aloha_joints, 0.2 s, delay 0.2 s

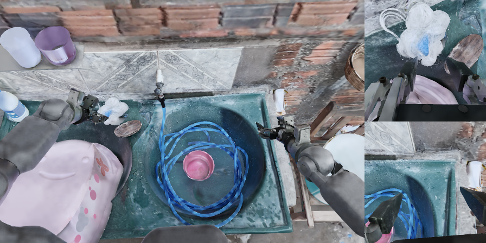R joints -40 -7 0 118 100 -22 13, 545 -338 143, 79 21 -58, 25 -97 -2, 88. L joints 108 46 -52 -83 -110 30 17, 620 336 92, 43 -23 -87, -45 -89 1, 45. Camera 56 -2 1124, 45 0 -89, -3 -100 -2
[1.889, 0.807, -0.915, -1.452, -1.914, 0.518, 0.299, 0.51, -0.698, -0.115, 0.003, 2.058, 1.737, -0.388, 0.225, 1.00]

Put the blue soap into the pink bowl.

[1.938, 0.888, -0.887, -1.345, -1.928, 0.533, 0.370, 0.50, -0.698, -0.115, 0.003, 2.058, 1.737, -0.388, 0.225, 1.00]
